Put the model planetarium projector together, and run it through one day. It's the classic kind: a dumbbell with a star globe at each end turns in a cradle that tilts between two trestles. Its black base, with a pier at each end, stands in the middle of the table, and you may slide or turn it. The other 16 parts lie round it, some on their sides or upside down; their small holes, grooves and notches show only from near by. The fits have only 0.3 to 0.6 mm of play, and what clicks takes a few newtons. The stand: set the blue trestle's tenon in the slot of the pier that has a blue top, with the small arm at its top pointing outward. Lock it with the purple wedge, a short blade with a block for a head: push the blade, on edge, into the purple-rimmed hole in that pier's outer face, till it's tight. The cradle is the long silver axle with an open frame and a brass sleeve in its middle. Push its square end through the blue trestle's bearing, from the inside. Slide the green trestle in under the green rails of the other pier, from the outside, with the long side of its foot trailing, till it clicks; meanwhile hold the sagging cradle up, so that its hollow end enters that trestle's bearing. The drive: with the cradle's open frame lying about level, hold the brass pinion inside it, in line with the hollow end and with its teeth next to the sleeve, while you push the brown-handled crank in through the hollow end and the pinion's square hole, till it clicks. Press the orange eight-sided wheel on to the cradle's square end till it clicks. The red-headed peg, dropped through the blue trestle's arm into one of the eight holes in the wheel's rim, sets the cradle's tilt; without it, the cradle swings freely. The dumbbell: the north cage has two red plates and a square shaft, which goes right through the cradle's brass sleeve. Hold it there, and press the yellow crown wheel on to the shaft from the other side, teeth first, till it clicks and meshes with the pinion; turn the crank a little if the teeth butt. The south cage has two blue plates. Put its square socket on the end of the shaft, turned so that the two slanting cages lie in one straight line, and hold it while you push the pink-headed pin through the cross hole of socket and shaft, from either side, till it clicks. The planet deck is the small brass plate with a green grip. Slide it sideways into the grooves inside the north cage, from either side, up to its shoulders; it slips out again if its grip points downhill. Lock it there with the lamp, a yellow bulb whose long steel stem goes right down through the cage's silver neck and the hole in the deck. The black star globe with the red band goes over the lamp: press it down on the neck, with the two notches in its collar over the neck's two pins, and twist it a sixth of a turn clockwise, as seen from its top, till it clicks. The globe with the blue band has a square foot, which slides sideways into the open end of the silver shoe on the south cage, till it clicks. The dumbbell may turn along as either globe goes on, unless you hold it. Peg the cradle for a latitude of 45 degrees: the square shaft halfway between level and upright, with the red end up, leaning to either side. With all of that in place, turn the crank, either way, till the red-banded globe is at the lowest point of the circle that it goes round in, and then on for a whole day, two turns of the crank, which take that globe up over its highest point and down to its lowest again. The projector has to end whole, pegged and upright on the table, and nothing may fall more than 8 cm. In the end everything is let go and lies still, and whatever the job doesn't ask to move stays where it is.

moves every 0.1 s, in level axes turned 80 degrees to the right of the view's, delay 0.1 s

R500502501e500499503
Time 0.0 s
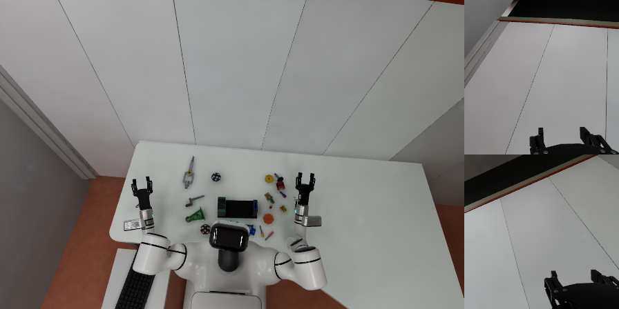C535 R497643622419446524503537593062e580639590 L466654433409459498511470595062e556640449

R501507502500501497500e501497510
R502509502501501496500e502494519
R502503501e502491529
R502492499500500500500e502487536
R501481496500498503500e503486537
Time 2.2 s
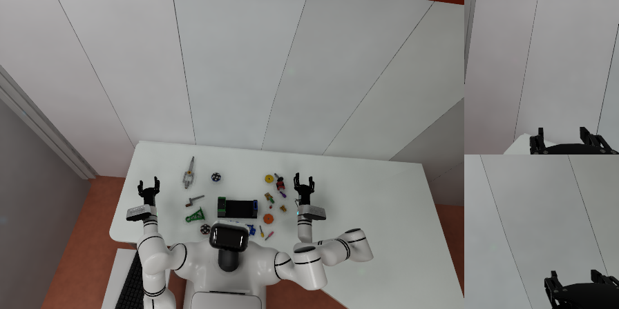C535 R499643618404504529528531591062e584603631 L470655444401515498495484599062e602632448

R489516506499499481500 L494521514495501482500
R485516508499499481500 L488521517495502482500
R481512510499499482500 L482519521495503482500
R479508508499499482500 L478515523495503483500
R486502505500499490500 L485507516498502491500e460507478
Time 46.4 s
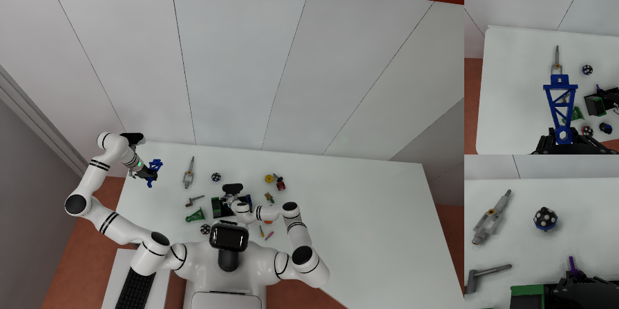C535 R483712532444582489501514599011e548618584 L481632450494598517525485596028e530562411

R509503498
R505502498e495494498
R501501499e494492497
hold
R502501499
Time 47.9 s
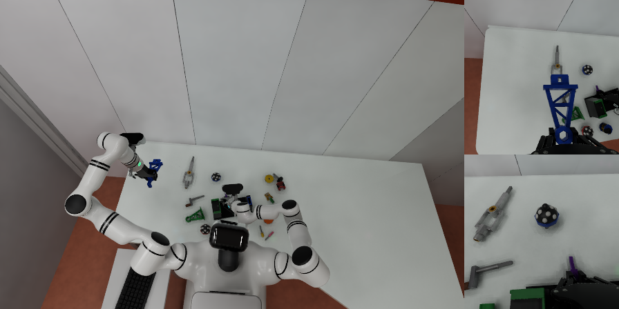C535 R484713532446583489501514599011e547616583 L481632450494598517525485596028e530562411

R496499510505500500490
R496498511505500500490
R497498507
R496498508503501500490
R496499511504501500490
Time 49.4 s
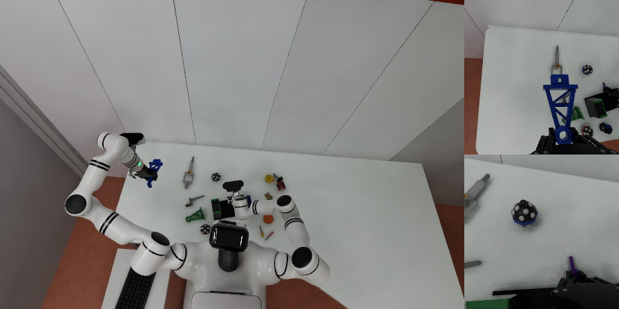C535 R483714543450586505502496600011e543612579 L481632450494598517525485596028e530562411

R504500503501502501490
R505499504501503501490
R504500502
R505501501500502500490
R507502502500504499490
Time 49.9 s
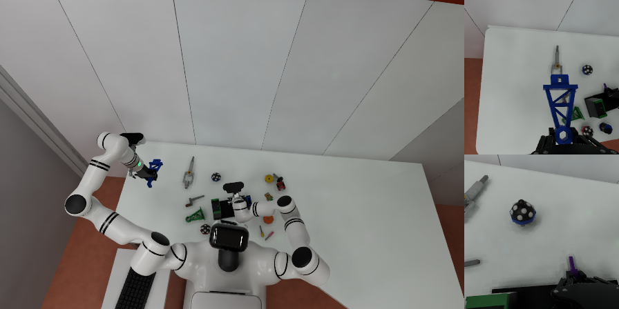C535 R484713544448585507505496600011e543612579 L481632450494598517525485596028e530562411

R508502502500504499490e498497496
R509502502500504499490e498497496
R510503502500504499490
R510503502500504499490
R509503500
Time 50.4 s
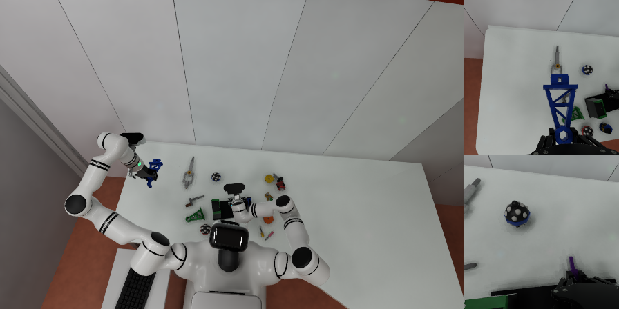C535 R486713545448585510512496599011e543612579 L481632450494598517525485596028e530562411

R507503499
R505503499
R505503499
R505503499
R505503499
R505503499
R505503499
R500494499 L502503509505494498490
R496486500 L504506518509487496490
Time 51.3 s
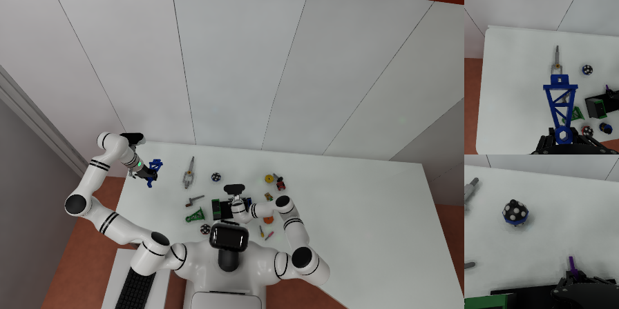C535 R487712545449586511512495599011e542611579 L481632452494598519521482596028e530562411

R483480505500495497490 L505508524511486495490
R472478513501488496490 L506509527511487495490
R475483513501494500490 L504506517507492497490
R482488514501493499490 L505506519507492497490
R485490513501485496490 L505508528510488495490
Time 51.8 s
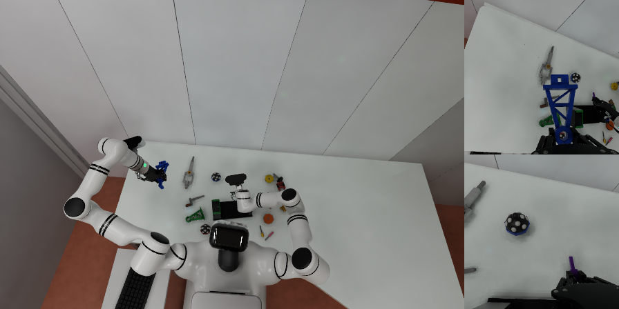C535 R481706547455589503495494600011e540603585 L483635463495594533497466594028e532566409

R481487522500485497490 L508511534511488493490
R485489521500485497490 L508511534511488493490
R491493516500492498490 L506508522507493495490
R493494515500493499490 L506508522506493495490
R495494515500487498490 L506509531508490493490
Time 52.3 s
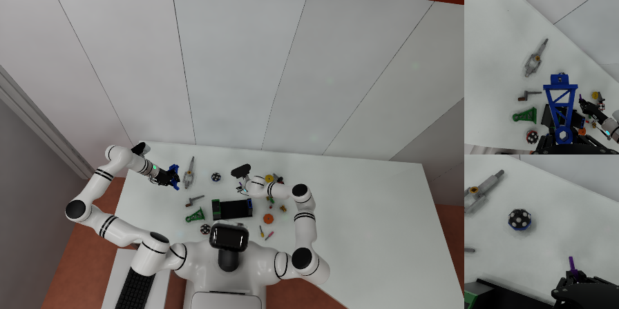C535 R477702555461592493468494595011e540597593 L485640477496588547475453585028e531572408

R493494516500491498490 L507508525507493495490
R496495515499492498490 L506509525507493495490
R499495514499488498490 L507510531508491493490
R499496517499492499490 L507509527507493494490
R501497516499491499490 L506509527507493493490
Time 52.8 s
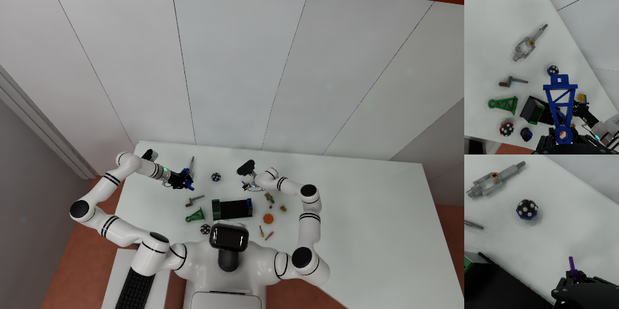C535 R475700561467593484448497586011e542597600 L488644492498581558457447573028e530578409

R504497516500487498490 L507511531508492492490
R503497517500491498490 L508509529507494494490
R505498515499491499490 L507508529507494493490
R507498515498488499490 L507510531507492491490
R507499516499491499490 L507508529507493493490
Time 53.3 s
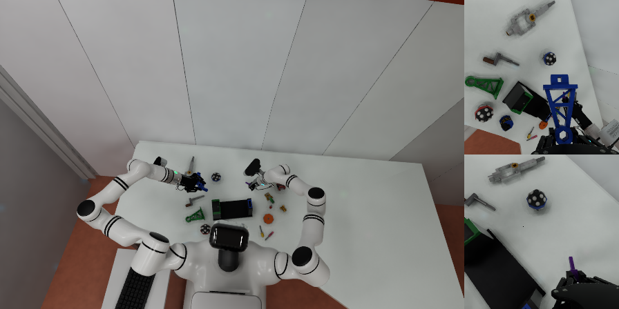C535 R478698567474593474428499570011e546599604 L491650506499574568439446558028e528586411

R509499514499491499490 L507508530507494493490
R511499513498487499490 L507510533508493491490
R510500514499490499490 L507508529507495492490
R512501512498490499490 L506508529507494492490
R514500511497487500490 L506509533508493490490
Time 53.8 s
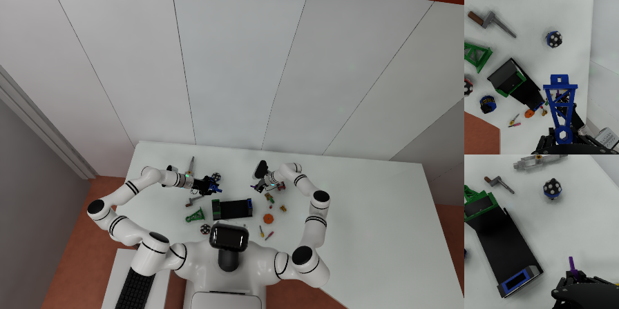C535 R483698572481592466415501552011e548601607 L494654521500565576425449543028e526596416

R513501511498490500490 L507508528507495492490
R516501509498489500490 L506507528507495491490
R518501510497487500490 L506509532508493489490
R515502510498491500490 L507507526507495491490
R517502505497490500490 L507507526507496490490
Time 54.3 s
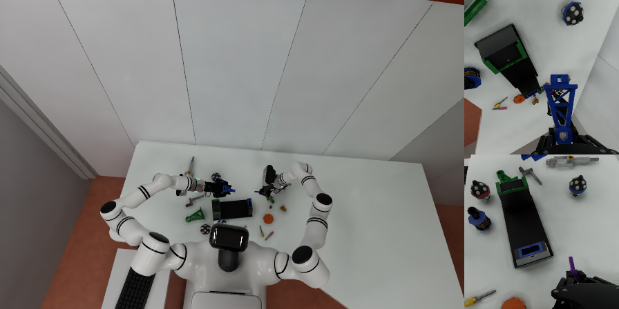C535 R491699577488590459406502533011e550603609 L497658536502554584414458529028e525606422

R522502505496485501490 L506509531508494487490
R517503505497491500490 L507506524506496491490
R519504501497491500490 L507505524507496490490
R524505499495486502490 L505508529509494486490
R519505494497491500490 L509508532510494484490
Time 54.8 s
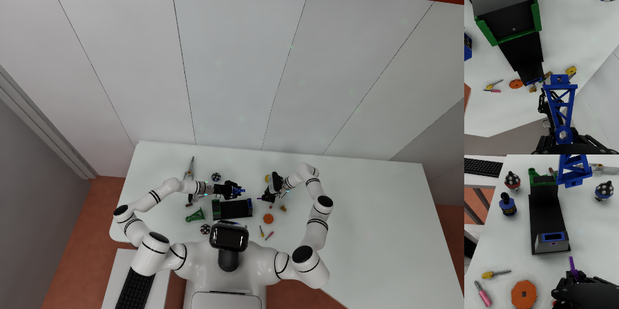C535 R501700578496587450400500508011e552605609 L499663549504542590405474516028e527617431

R509503488 L507505528510495486490
R503501491 L505503518507497490490
R502502502 L505503514506498490490
R500501504 L504503514506498490490
R500501504 L505503513505498491490
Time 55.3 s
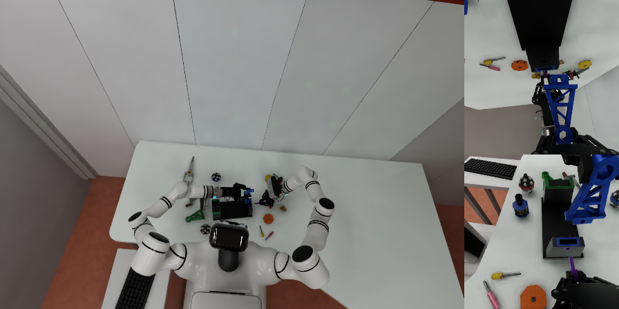C535 R503700574497586449400501507011e553607610 L501666558505530595401492507028e531627440

R501500503 L504501511505498493490
L502502507503499495490
L502504503502500497490
L501504502
L502504503
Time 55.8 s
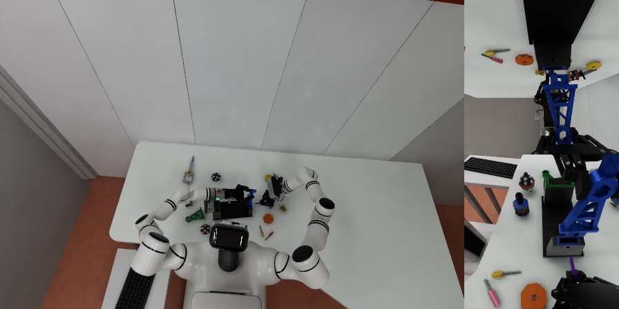C535 R504701574498586450400501506011e553607610 L502669561505526596400499506028e533630445

L502503503501500498490
L501501503
L501499502
L501498502
L501498501
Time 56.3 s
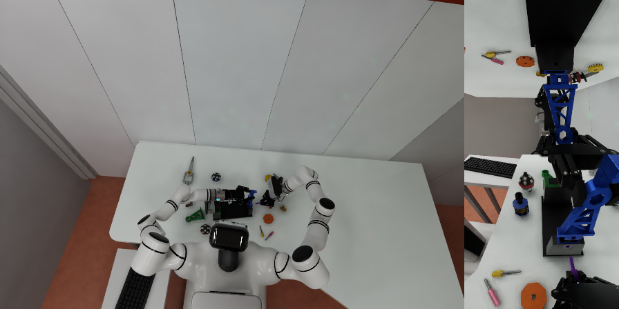C535 R503700575497586450400501507011e553607610 L502671561505526597400500505028e534630447

L501498501
L501498501
L501498501
hold
hold
hold
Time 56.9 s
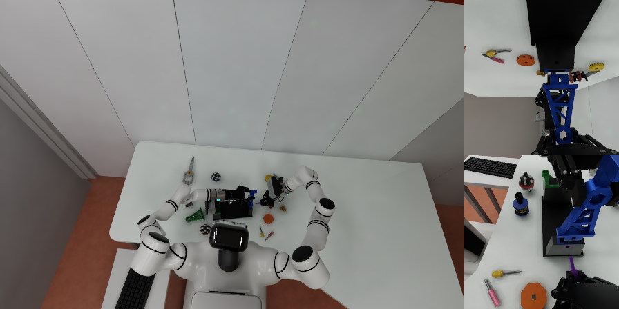C535 R504700575497586450400501507011e553607610 L502670562505525597400500506028e534631447

hold
L502502499
L504504498500501500490
L504504499
L502503500
L500503500
L500503500
